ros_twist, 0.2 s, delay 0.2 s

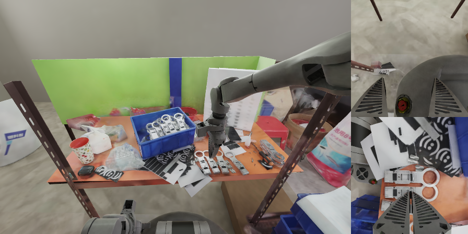R 415 -158 41, 0 0 -100, 98 19 0, 4. L 215 224 -228, 41 0 -91, 0 -100 0, 119. Base. Camera -121 24 587, 86 1 -50, 0 -100 -1

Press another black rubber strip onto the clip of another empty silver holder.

right_twist: {linear: {x: 0.017, y: -0.009, z: -0.025}, angular: {x: -0.01, y: -0.01, z: -0.02}}
right_gripper: {position: 0.000}
left_twist: {linear: {x: 0.000, y: 0.000, z: 0.000}, angular: {x: 0.00, y: 0.00, z: 0.00}}
left_gripper: {position: 0.119}
cmd_vel: {linear: {x: 0.000, y: 0.000}, angular: {z: 0.00}}
